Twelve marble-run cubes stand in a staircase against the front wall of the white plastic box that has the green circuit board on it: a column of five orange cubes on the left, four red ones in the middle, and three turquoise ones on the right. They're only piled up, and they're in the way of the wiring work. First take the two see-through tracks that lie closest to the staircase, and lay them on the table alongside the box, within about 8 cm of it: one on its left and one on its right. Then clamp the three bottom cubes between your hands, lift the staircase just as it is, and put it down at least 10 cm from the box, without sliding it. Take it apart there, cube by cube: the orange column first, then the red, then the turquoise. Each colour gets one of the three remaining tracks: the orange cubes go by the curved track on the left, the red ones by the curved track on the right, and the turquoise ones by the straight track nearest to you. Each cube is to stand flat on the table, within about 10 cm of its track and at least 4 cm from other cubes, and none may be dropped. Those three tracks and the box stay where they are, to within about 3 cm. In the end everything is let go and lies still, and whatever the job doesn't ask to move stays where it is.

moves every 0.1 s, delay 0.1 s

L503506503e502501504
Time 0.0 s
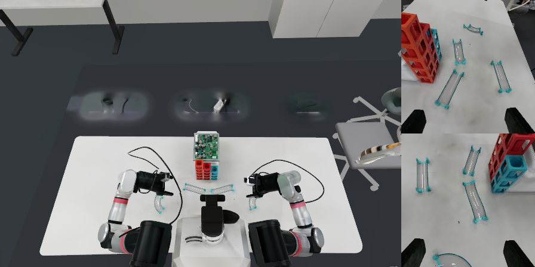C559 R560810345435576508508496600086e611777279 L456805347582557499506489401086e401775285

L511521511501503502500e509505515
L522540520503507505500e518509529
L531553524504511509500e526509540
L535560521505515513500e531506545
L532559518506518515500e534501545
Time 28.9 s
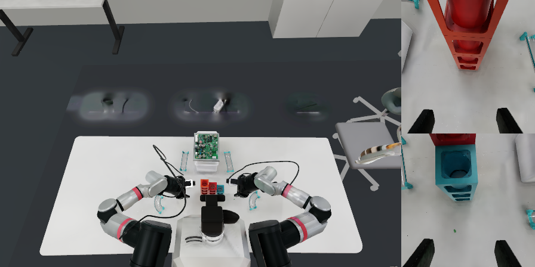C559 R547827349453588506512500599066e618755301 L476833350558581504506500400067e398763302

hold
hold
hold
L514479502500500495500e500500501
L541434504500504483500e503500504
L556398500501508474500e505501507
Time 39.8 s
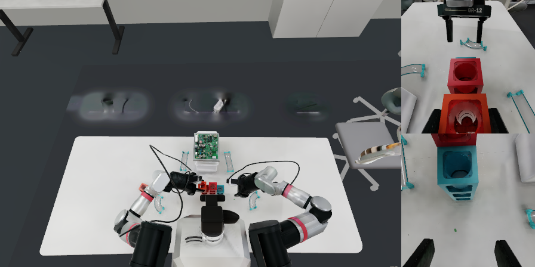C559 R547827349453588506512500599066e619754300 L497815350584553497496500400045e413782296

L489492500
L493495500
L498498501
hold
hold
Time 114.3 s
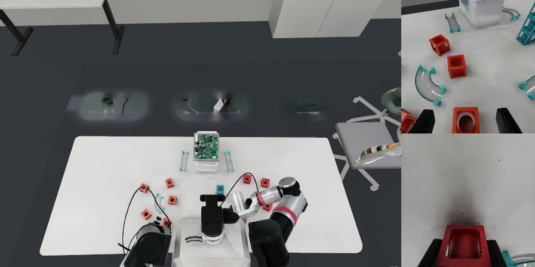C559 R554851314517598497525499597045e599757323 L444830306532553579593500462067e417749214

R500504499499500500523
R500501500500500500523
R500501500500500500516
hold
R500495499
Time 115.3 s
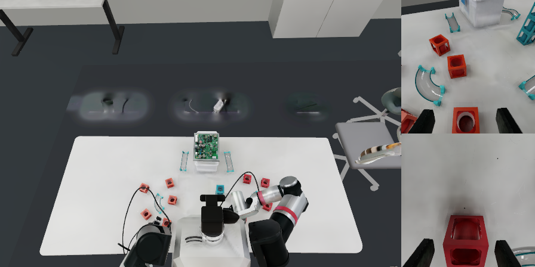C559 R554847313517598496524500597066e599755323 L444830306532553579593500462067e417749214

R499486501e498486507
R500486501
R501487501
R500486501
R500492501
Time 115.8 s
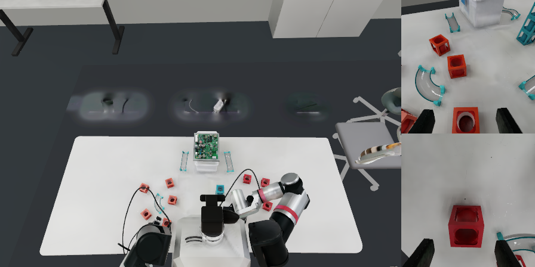C559 R554840313517598496524500597066e600750325 L444830306532553579593500462067e417749214

R500497501
hold
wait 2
R497498505e499499501
R488492516500498503500e499496502
R476484532500496507500e499492504
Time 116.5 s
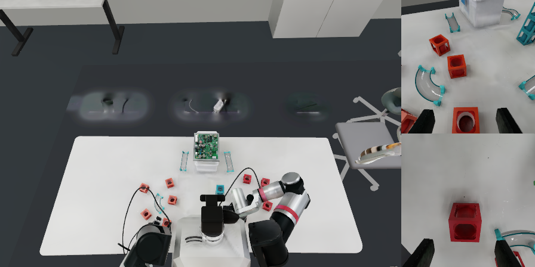C559 R553838315516599496524500597066e600748326 L444830306532553579593500462067e417749214

R466474545501496511500e498488505
R459464552502495514500e498486505
R456455553503494516500e498486505
R456449550504493518500e499485504
R461448543504493518500e500486503
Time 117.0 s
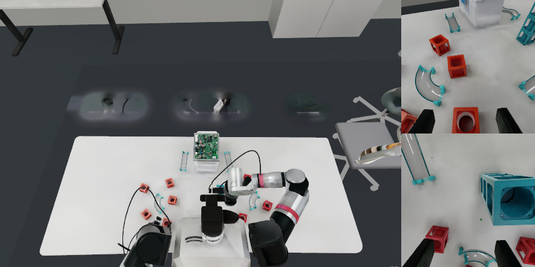C559 R533821338493600498511503599066e599742328 L444830306532553579593500462067e417749214

R470455533504495514500e500489502
R482471520503497509500e500494501
R493488508501499504500e500498500
R499498502
hold
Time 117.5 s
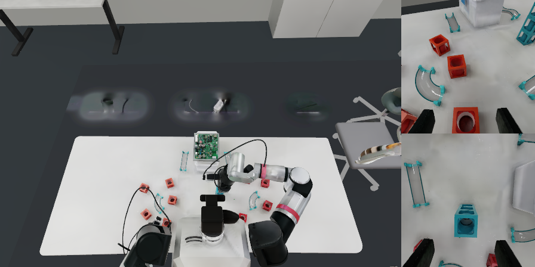C559 R523805349476597501504500600066e599739329 L444830306532553579593500462067e417749214

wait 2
R501506501
R501512501
R501515499
R501515499
R501515500
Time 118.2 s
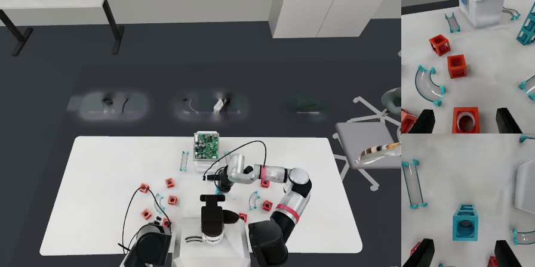C559 R523809349476597501504500600066e599740328 L444830306532553579593500462067e417749214

R501515500e498502501
R500515499e498502501
R501514500
R501514500
R501514500
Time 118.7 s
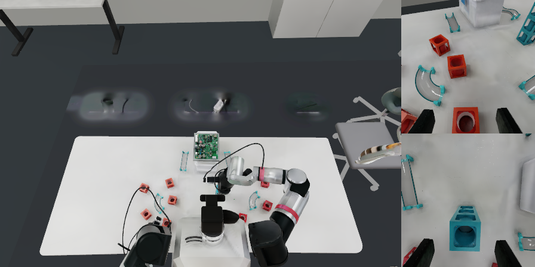C559 R524817349476597501504500600066e598743328 L444830306532553579593500462067e417749214

R501515499
R501515499
R501515499
R500514500
R500509499
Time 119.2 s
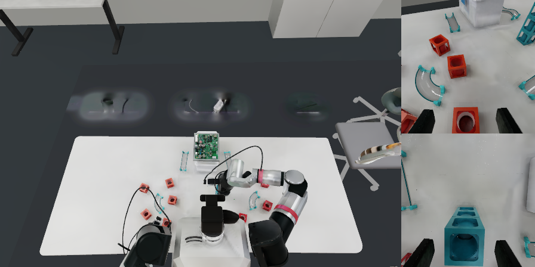C559 R524824349476597501504500600066e598746328 L444830306532553579593500462067e417749214

R500508499
R500511500
R501509500
R501508500500501500491
R500508500500501500491
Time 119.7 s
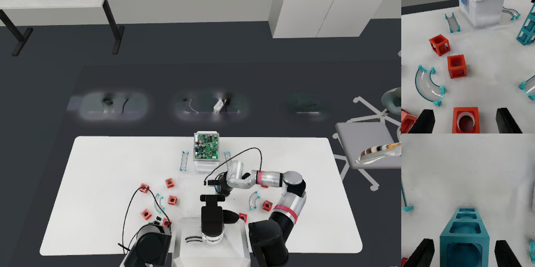C559 R524828349476597501505500600065e597749327 L444830306532553579593500462067e417749214

R500506499500500500495
R500503500500500500474
R500501500500500500474
R500500499500499500485
R500500499500499500488
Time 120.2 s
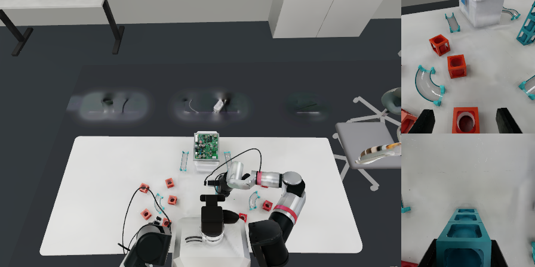C559 R524830349476597501505500600045e597750327 L444830306532553579593500462067e417749214

R500495499500500500488
R500489499500500500488
R499486501
R499486501
R500486501
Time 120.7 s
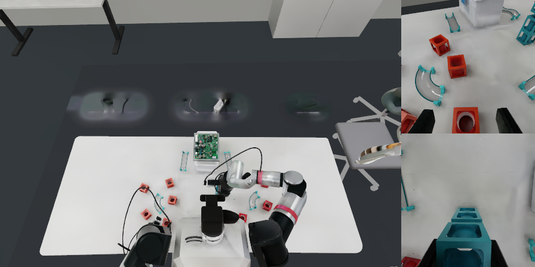C559 R524826349476597501505500600045e597748327 L444830306532553579593500462067e417749214

R500486501
R500491501
R500496501
R500499500
hold
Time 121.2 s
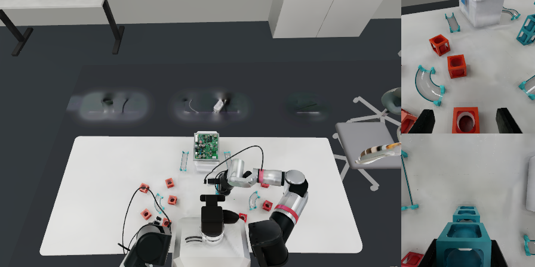C559 R524822349476597501505500600045e597746328 L444830306532553579593500462067e417749214

hold
R494501499e495502503
R481507496499500500490e484507508
R464515490e469514513
R450519484499500500490e456518516
R441521478e447518515
R438521473e441517511
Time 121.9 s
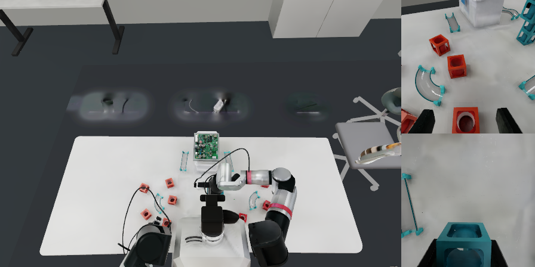C559 R507828344476597500507502600045e584751332 L444830306532553579593500462067e417749214

R441519469e441515506
R448515470501498499490e447512501
R460511475502497499490e457508498
R477507484e475504498
R492503494e491501499
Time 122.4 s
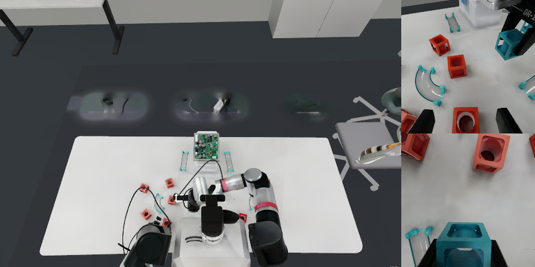C559 R482836330476597500504501600045e559758335 L444830306532553579593500462067e417749214

hold
hold
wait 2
R500505501
R499510500
R500513499
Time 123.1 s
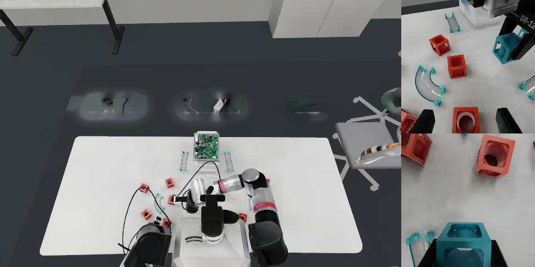C559 R480838330476597501504500600045e557758335 L444830306532553579593500462067e417749214

R500513499
R501513500
R501513499
R500513499
R500513499
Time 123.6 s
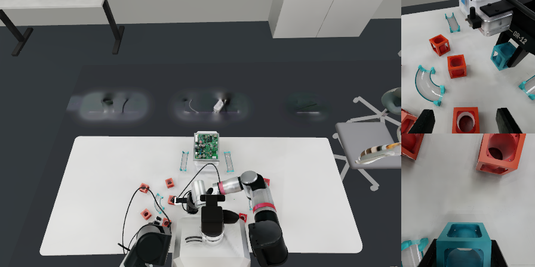C559 R480844330476597501504500600045e556762333 L444830306532553579593500462067e417749214

R500513499
R501513499
R500512499
R500511499
R500509499
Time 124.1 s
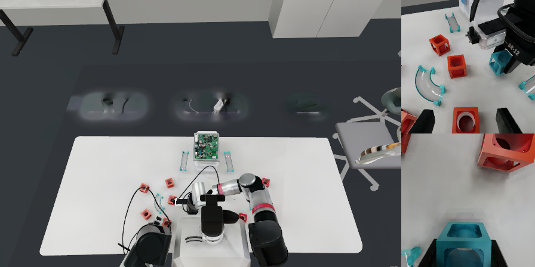C559 R480850330476597501504500600045e555765331 L444830306532553579593500462067e417749214

R501508499
R500505499500500500523
R500502499500500500523
R500500499500500500516
hold
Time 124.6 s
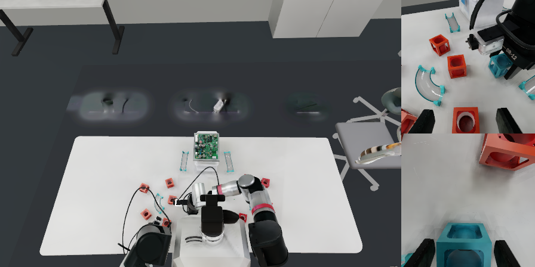C559 R480853329476597501504500600066e554766330 L444830306532553579593500462067e417749214

R501495499
R501491499
R500488501
R500487500
R501487500
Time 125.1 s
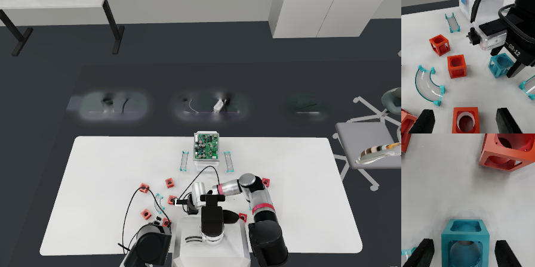C559 R481849329476597501504500600067e555764331 L444830306532553579593500462067e417749214

R501487500
R501487500
R500487500
R500493500
R500497500
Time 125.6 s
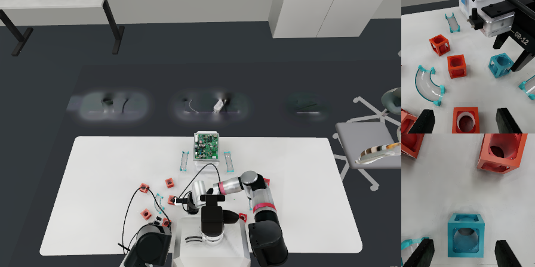C559 R481843329476597501504500600067e557761333 L444830306532553579593500462067e417749214

hold
hold
R513499508500500496500e505495503
R544495527501500487500e514483509
R576485545502500477500e524469513
R591473549501501474500e528461513
